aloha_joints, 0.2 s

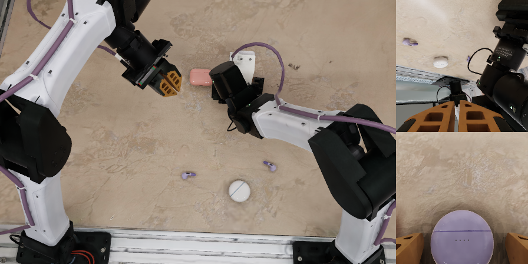R joints 38 117 63 2 28 29, 420 -75 13, 72 -3 -69, -2 -100 2, 68. L joints -20 120 114 -92 42 -66, 313 72 180, -32 -59 -74, 77 -62 15, 0. Camera 18 16 802, 31 0 -95, 4 -100 1
[-0.343, 2.090, 1.985, -1.610, 0.735, -1.145, 0.00, 0.664, 2.037, 1.105, 0.037, 0.481, 0.498, 0.74]

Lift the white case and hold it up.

[-0.343, 2.088, 1.986, -1.641, 0.736, -1.145, 0.00, 0.666, 1.994, 1.106, -0.029, 0.479, 0.503, 0.75]
